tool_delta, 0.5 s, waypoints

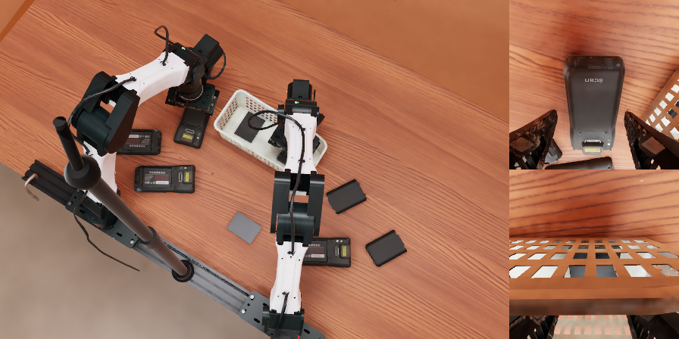R 100 1361 453, 0 100 0, 84 0 -54, 59. L -149 1348 568, 0 100 0, 96 0 -27, 75. Camera 1394, 0 96 28, 100 0 0

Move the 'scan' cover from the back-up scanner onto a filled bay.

R500500500500500500499 L502502514500500500501
